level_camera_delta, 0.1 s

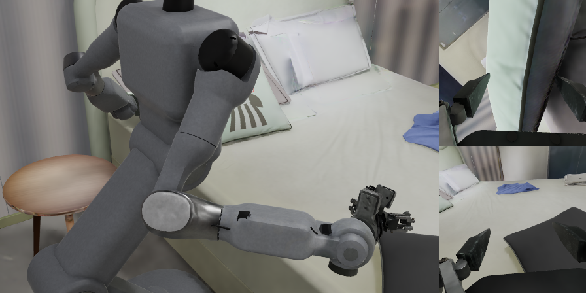R 401 720 1090, 52 26 82, 84 2 -54, 88. L -122 845 2063, 83 12 55, -42 79 45, 87. Camera 999, 0 46 89, 100 0 0

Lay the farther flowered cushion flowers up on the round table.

L513497503500500500475
